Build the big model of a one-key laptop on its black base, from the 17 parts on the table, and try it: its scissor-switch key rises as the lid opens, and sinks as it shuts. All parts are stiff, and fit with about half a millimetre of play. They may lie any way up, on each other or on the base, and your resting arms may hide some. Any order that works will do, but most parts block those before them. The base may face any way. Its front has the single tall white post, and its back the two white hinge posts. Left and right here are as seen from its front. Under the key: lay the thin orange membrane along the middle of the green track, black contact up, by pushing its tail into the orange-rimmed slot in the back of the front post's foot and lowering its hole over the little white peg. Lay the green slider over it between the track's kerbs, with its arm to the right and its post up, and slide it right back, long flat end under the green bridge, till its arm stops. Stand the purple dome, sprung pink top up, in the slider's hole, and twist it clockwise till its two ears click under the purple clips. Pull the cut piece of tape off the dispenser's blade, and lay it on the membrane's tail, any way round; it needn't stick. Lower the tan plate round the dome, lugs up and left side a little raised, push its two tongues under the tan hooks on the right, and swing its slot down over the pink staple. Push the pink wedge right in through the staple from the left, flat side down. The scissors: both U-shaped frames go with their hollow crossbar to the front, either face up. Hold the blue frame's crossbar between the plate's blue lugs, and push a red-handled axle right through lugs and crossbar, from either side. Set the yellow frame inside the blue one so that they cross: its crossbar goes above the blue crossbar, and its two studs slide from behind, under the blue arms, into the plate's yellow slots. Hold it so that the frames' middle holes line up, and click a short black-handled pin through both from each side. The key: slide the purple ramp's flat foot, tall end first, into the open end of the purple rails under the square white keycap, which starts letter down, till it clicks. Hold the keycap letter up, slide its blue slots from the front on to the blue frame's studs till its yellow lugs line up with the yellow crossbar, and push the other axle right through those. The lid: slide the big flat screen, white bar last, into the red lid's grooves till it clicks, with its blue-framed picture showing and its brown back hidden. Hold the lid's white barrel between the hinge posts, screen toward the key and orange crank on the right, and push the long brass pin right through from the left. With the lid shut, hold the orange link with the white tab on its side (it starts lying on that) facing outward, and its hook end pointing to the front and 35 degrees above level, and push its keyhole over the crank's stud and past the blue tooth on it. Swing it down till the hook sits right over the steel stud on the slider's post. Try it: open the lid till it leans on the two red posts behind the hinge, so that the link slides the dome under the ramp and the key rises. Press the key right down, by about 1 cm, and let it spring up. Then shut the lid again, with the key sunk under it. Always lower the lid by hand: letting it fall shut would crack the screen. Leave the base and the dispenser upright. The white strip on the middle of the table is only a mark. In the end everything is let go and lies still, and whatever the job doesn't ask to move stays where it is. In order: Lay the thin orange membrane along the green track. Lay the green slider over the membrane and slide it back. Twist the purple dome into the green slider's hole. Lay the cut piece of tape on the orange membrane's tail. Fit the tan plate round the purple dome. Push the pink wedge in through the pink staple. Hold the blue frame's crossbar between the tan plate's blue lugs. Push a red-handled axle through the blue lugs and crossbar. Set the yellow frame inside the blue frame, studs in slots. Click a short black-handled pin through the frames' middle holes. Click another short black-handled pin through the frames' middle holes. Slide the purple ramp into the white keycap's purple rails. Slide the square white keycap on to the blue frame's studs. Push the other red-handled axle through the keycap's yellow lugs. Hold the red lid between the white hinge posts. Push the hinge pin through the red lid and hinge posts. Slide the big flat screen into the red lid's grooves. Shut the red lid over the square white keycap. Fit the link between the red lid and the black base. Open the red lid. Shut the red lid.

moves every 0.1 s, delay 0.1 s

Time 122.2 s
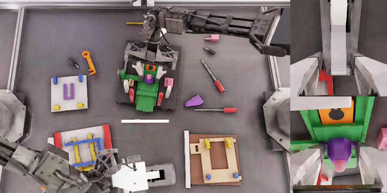C573 R510689320491588454598500480037 L494688248538592505514500401034

L500496497
L500497497
L501497497
L501497496
L501497496
L501497496
L502495497
L502496497
L501497496
L501496496
L501496496
L501496496
L502496497499501499474
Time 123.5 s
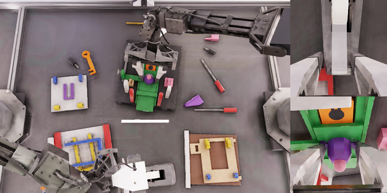C573 R510689320491588454598500480037 L494688249538592506515500401034

L502496497499501499474
L501497497499500499485
L501497499500500500492
L501497499500501500492
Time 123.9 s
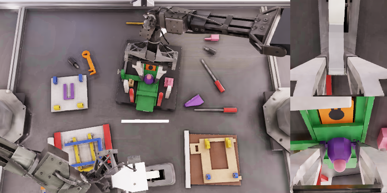C573 R510689320491588454598500480037 L494687248538592505514499401017

L501497499500500499492
L501497499
L501497499
L501497499
L501498499
L501497499
L501498499
L501497499
L501497499
L501498499
L501496498
L501497499
L501497499
L501497499
L501497499
L501497499
L501497499
L501497499
L501497499
L501498499
L501498499
L501497499
L500498499
L501497499
L501498499
R501491506 L500487499
R502482512 L500477499
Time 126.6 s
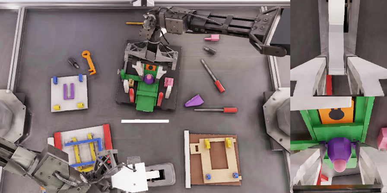C573 R510689320491588454598499480037 L494687248538592505514500401017

R511470512 L502460509500499499490
R520461511503500500500 L506449519500498498490
R534459499505498501500 L510446536499497496490
R547463484507496500500 L511448546499496496490
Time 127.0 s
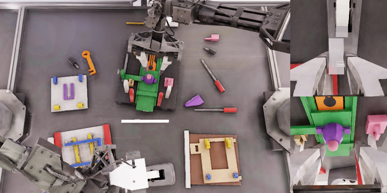C573 R516677323491589456598501480037 L495674253538592507515501401017

R546473479506496500500 L512463549500495496490
R540481476505496499500 L510478545500496496490
R535486476503497499500 L509488542500497496490
R525494481502498498500 L506493530500498497490
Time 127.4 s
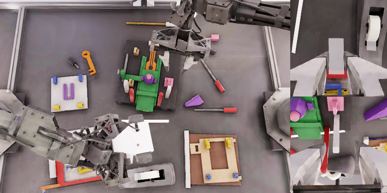C573 R531667316491592462599503484037 L499664269542590509519500402017

R523497478503498498500 L505497531500497498490
R525499473504497498500 L505499533500498498490
R527498467505496498500 L506499541500498497490
R521500474504497498500 L504499533500498498490
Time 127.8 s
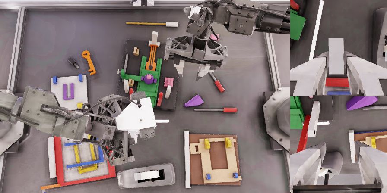C573 R539663308492594467599504486037 L501664280544589510522500402017

R519505473504498498500 L505498532500498498490
R520507470504498498500 L506499534500498498490
R522507463505497498500 L508499541500497497490
R516507471503497497500 L507499533500497498490
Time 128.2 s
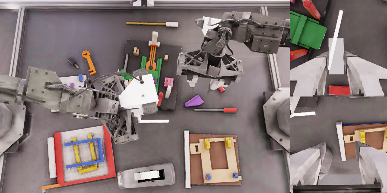C573 R545662298492596472599505488037 L503663292546588512524500403017

R516508471503497497500 L506500532500498498490
R519509469504497497500 L508501534500498498490
R521509463504496497500 L510500541500497497490
R516509471503496498500 L508499533500497498490
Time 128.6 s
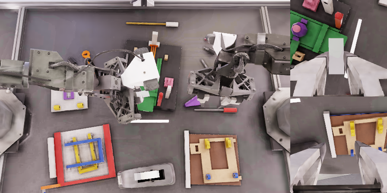C573 R551662288493597477599505491037 L505664304547587513526500404017

R517509473504497497500 L509498532500498498490
R519509471505498497500 L511498534500499497490
R521509464505497497500 L511498542500498497490
R517509471503496497500 L509497534500497497490
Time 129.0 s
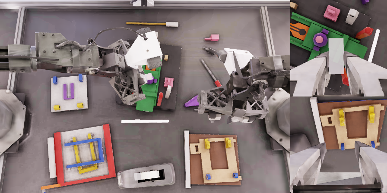C573 R556662277493598481600506493037 L507664315549586514528500404017

R517510472504496497500 L509499533500497496490
R518511471506497496500 L510502535501497496490
R520511465507496497500 L511505541501496496490
R516510473506496497500 L508503533501497496490
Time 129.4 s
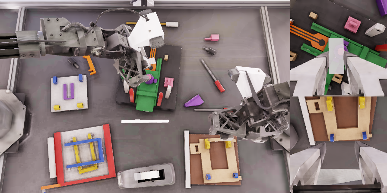C573 R562662266493599486600506496037 L510665327550585517531500405017

R507516475506496497500 L507511529500497497490
R500522473506497497500 L509518527500498497490
R497526466507496497500 L509524530500498497490
R497520474505496497500 L507516525500498497490
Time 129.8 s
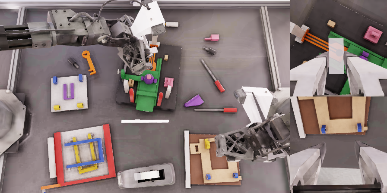C573 R563666257495599491600505499037 L511672336552584518533500406017

R489521481505497498500 L506518521500498497490
R483523487505498498500 L506520516501498497490
R481524487505498499500 L505522514501498497490
R484520487504498499500 L502520513
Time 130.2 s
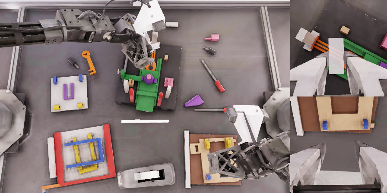C573 R559672251495600495600505501037 L513678342554582520535500406017

R488519490504498498500 L500518511
R492514493503499498500 L498513507
R493512494 L499510505
R493512495 L499510506
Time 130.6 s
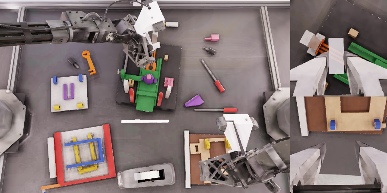C573 R555675249496600497600504502037 L514683344554582520535500406017

R494513494503498499500 L499511506499498499490
R494513494503498499500 L500508507
R495512495503498499500 L499509507
R495511495 L498508506
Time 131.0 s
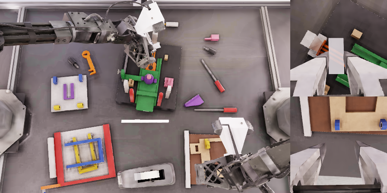C573 R553677248495600498600505503037 L514686346554581521536499407017

R497510498 L499504503
R500509499 L500501501
R500507499
R500507500
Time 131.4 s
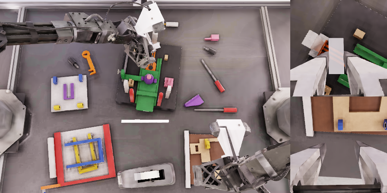C573 R553677247495600498600505503037 L514687346554581521537499407017

R500507500
R501508499502500497500
R501508499502500498500
R500505499
R500504499
R500504499
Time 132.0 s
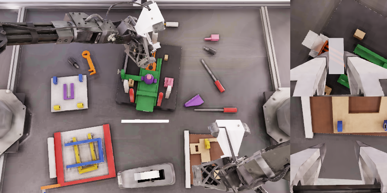C573 R553678247496600499600504503037 L514687346554581521537499407017

R500503499
R500504499
R501504499
R500504500
R501504499
R501504499
R500504499
R500504499
R500504499
R500504499 L500507498501501501490
R500504499 L500512497
R500504499 L501511496
R501504499 L501511496
R500504499 L501510496499501501490
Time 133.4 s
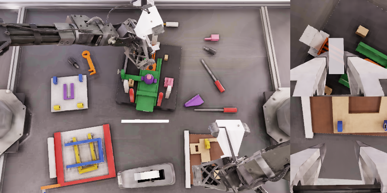C573 R553678247496600499600504503037 L514691347554582521537500407017

R500504499 L502508495
R500504499 L502507496
R500504499 L502506497
R501504499 L503504496
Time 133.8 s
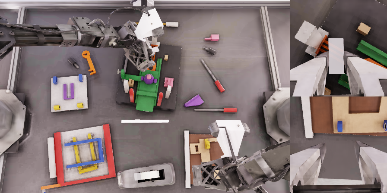C573 R553678247496600499600504503037 L514693346553582521538499407017

R500504499 L502502497
R501504499 L500501498
R500504499 L501498501501501500490
R500503499
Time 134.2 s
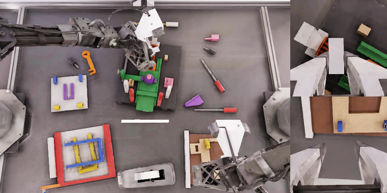C573 R553678247496600499600504503037 L514693346554582521537499407017

R500503499 L501498500
R501504499
R501504499
R500504499
R500504499
R501504499
R500503499
R501504500
R500504499
R501504499
R500504499
R500504499
R501504499
R501504499 L500500500500500500514
R500504499 L501499500500500500510
R501504499 L501500499500500500507
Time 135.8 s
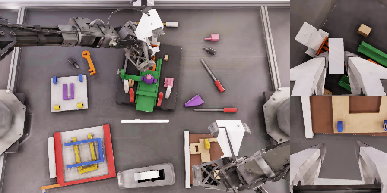C573 R553678247496600499600504503037 L514693347554582521537499407027

R500504499 L501500497
R501504499 L502499498
R500504499 L502499498
R500503499 L501501497
R501504499 L502500497
R500503498 L502500497
R500504499 L502500497
R500504499 L502499498
R500504499 L501500498
R500503499 L501500498
R500504499 L502500497
R500504499 L501500498
R500504499
R500504499
R500503498 L501500498
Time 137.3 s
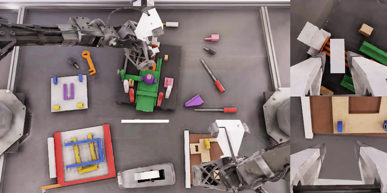C573 R553679248496600499600504503037 L514693347554582521537500407027

R500503499 L501500498
R500503499
R501503499
R500502499
R500503499
R501503499
R500502499
R500503499
R500502499
R500502499
R501503500
R500502499
R501503499
R500502499
R501503499
R500502499
R500502499
R500503499
R501503500
R500502499
R502514501501499498487
R504525503502499497487
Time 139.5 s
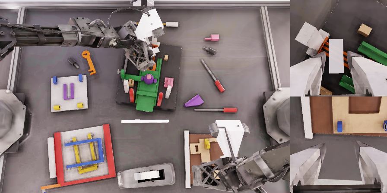C573 R552679247496600499600504503031 L514693347554582521537500407027

R504534504502499497492
R503537505502500497500
R503530506502500498500
R503526506
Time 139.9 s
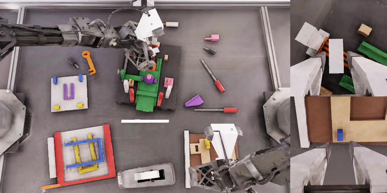C573 R552689247497600500600503503024 L514693347554582521537500407027

R504524506
R504521506
R504519506502500497500
R504517505502501497500
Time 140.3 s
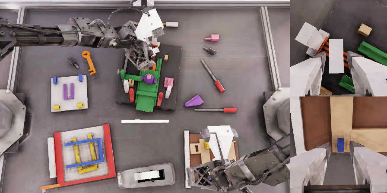C573 R552694247497600500600503504024 L514693347554582521537500407027

R505516505
R505513505
R504509506
R505507505
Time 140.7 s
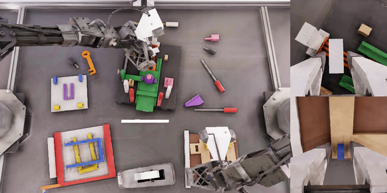C573 R552697247497600500600503504024 L514693347554582521537500407027

R503503502500500499500
R502500500499500500500
hold
hold
R502501502
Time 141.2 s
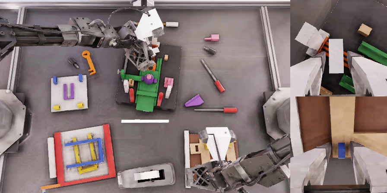C573 R551697247497600499600503503024 L514693347554582521537500407027

R502501502
R502501502
R502501502
R502501502
R502501502
R502501502
R502502502
R502501502
R502501502
R502501501
R502501502
R502501502501500499477
R502501502501500499477
R502501502501500500489
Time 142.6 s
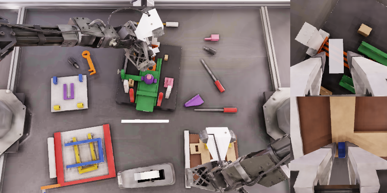C573 R551697247497600499600503503008 L514693347554582521537500407027

R501501502500500500493
R501501501500500500493
R502502502501500499493
R503501502
R502501502
R502502502
R502501501
R501501502
R502502502
R502501502
R501502502
R501501501
R501501502
R501502502
R502502502
R501501502
R502502502
R500492502 L494492498
R499481501 L490483495
R498471501500499500493 L483471489500501501500
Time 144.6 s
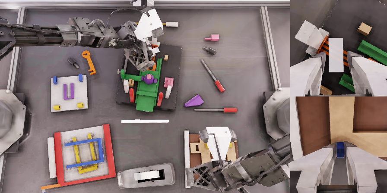C573 R552695247498600500600502504008 L512692346553582521537499407027

R496465501499497501493 L483458485500502501500
R496469502498493501493 L485454483499502504500
R496475504498490501493 L489456482499503506500
R496480504499488501493 L491457483499503506500
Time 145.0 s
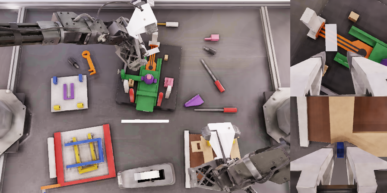C573 R552685248497600499599503512008 L506680340549585518535499406027

R496486503499492500493 L497465490500502503500
R496479504499488500493 L490465481500502504500
R495470507498484500493 L482460469500503506500
R494466508498483501493 L480467461499504508500
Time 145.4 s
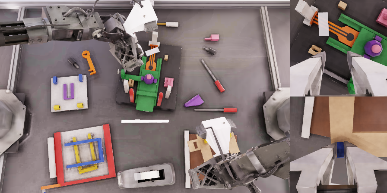C573 R552678250498600497596502529008 L502669334543589516533500406027

R494468508498486501493 L479480461499504509500
R495472506498487501493 L478492464498503511500
R496480503499492501493 L483496477499502508500
R495480505499492501493 L483498476499502507500
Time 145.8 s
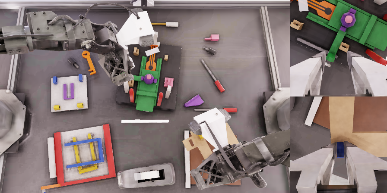C573 R551669252499600495590503544008 L495664320533594512529502404027

R494477507499490501493 L480499472499502506500
R494472510499488501493 L477500466499503507500
R494478507499492501493 L483501473499503506500
R494480507498491501493 L483500474499502506500
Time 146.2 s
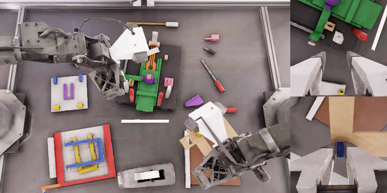C573 R550662255500600494583504556008 L489664310527596509526502403027

R493479510498489501493 L479501472499501507500
R492477513498488501493 L477501466499502508500
R493482510499492501493 L483501473499503506500
R493484511499492501493 L483501474499503506500
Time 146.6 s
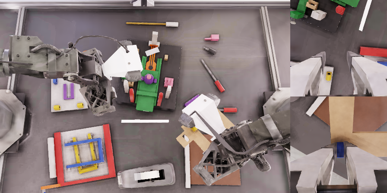C573 R549656259501600493575504566008 L483664300520598507523502403027

R493484514499489501493 L480502472499501507500
R492482518499488501493 L477502466498502508500
R493486513499492501493 L483501474499502506500
R493489512499491501493 L483506476499502507500
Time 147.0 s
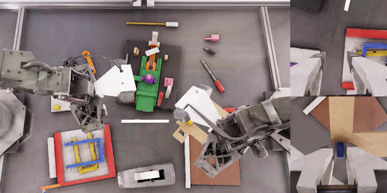C573 R548652264502600492565505576008 L476664290514599505521502402027

R492490512498488501493 L481510474499502509500
R492491513498487501493 L479513469498503510500
R491493516499488500493 L481521471498503509500
R492494516499487500493 L484530476499502508500
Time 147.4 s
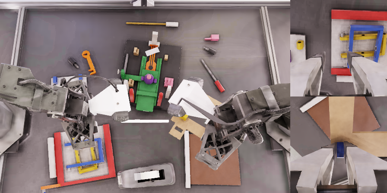C573 R547649269503600491552506585008 L470667281505600503518502402027

R492495515498487500493 L486534479499502508500
R490496518498484500493 L488532483499502508500
R490496522498481500493 L489529486499502507500
R489497527498481500493 L493518493500501505500
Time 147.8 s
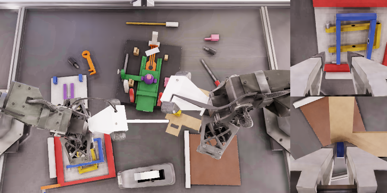C573 R545648275506599490532508594008 L466676274498600501516501401027

R487498530498481500493 L497509499
R486499534498481500493 L497505502
R485499537499480501493 L497505502
R486499538499480501493 L497504502
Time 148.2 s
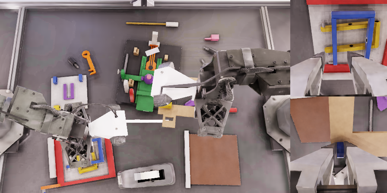C573 R542647287508599489506510599008 L466678273497600501516501401027

R486498538499480500493 L498504502
R486498538498480500493 L497504502
R486499538498480500493 L498504502
R486499538498480500493 L498504502
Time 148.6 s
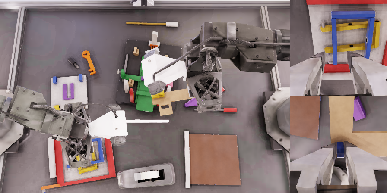C573 R538647300511599490479512597008 L466678273497600501516501401027

R486499539498480500493 L498505502
R486498537498480500493 L497505502
R487498536499480501493 L497505502
R489498531498480501493 L498504502
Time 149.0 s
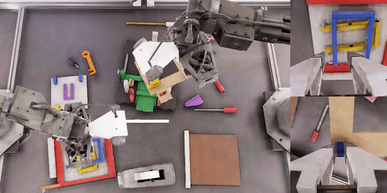C573 R534647313514599491454514588008 L466678273497600501516501401027

R490499526498480500493 L498504502
R492500522498480500493 L497504502
R492502520499479500493 L498504502
R490507525499480501493 L497505502
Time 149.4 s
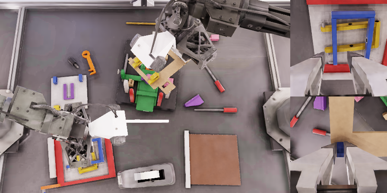C573 R532648322517598493433517572008 L466678273497600501516501401027

R488512531499480501493 L497505502
R489520533498482501493 L498504502
R490526531498482500493 L498504502
R492521522499487500493 L498504502
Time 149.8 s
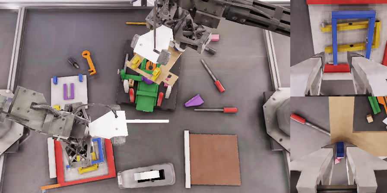C573 R529655332518598495417518553008 L466678273497600501516501401027

R493523518499486501493 L498503502
R494526515499485501493 L498503501
R496522511499488501493 L498503502
R499523509498490499493 L499502502
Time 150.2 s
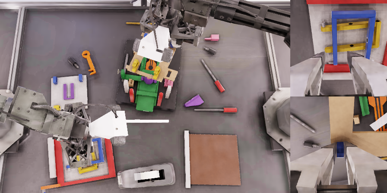C573 R526663337518598497409517537008 L466678273497600501516501401027

R499521509498489499493 L499503501
R500520508499489499493 L498503502
R500517507499491499493 L498503502
R500515506499493499493 L498503501
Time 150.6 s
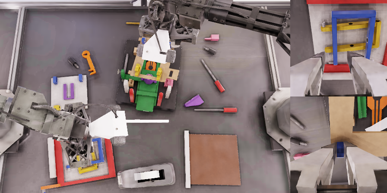C573 R525669340518598499405518525008 L466678273496600501516501401027

R501512504499494499493 L498503502
R501510504499495500493 L499502501
R501510504499495500493 L500502501
R501511503499496499493 L499502501
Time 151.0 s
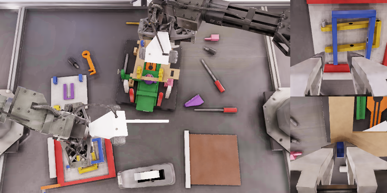C573 R525672341518598500403518518008 L466678273496600501516501401027

R502508502499497499493 L499502501
R501504500 L499502501
R500502498 L499502502
L499502502
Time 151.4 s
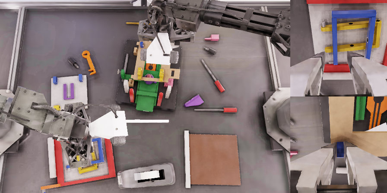C573 R525674342518598500403518515008 L466678273496600501516501401027

L499502502
L499502501
L499502501
R502501499 L499502501
L499502502
L499502501
L499502502
L499502501
L499502501
L499502501
L499502502
L499502501
L499502501
R501506499498500500493 L499502502
R502513499497500501493 L499502502
R501512500 L499502502
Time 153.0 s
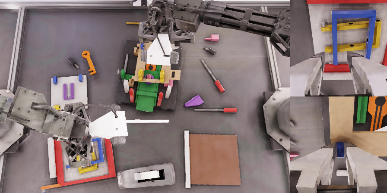C573 R525676341518598498403518514008 L466678273496600501516501401027

R501513501 L499502502
R500514500 L498503502
R500512500 L499502501
R500511500 L499502502
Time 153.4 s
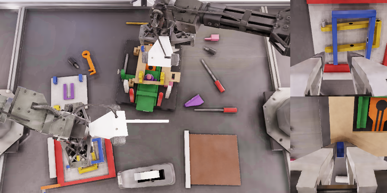C573 R525679341518598497403518514008 L466678273496600501516501401027

R499510501 L499502501
R500509500 L499502501
R500509501 L499502501
R500509500 L499502501
